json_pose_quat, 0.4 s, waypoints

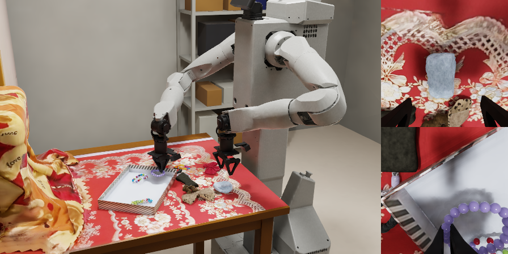R 547 50 47, -1 0 -100, 88 47 -1, 7. L 321 249 101, -1 2 -100, -7 100 2, 73. Camera 1008 1700 875, -32 -88 -34, -94 34 0
{"right": {"position": [0.547, 0.050, 0.047], "rotation": [0.003, -0.515, -0.857, 0.004], "gripper": 0.007}, "left": {"position": [0.321, 0.249, 0.101], "rotation": [0.003, 0.036, -0.999, -0.008], "gripper": 0.073}}

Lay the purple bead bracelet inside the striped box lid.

{"right": {"position": [0.547, 0.057, 0.031], "rotation": [0.000, -0.513, -0.858, 0.001], "gripper": 0.000}, "left": {"position": [0.322, 0.247, 0.103], "rotation": [0.002, 0.034, -0.999, -0.005], "gripper": 0.074}}
